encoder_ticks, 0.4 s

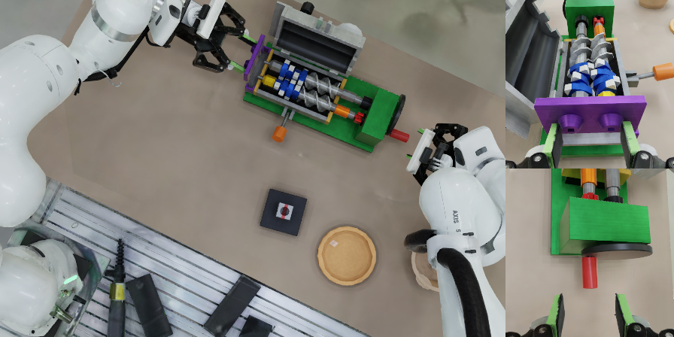R joints 33 3 -19 -125 46 142 -116, 585 -205 128, 24 51 -83, 95 5 31, 49. L joints 4 20 -6 -112 -70 112 127, 603 185 112, 3 -90 -44, -100 -4 2, 56. Camera 275 16 1325, 10 5 -99, 44 -90 0
2425,2086,1826,627,2567,3666,723,49,2099,2277,1978,775,1250,3318,3492,56

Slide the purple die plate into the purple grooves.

2425,2086,1826,627,2567,3666,723,48,2100,2277,1971,762,1226,3327,3517,17
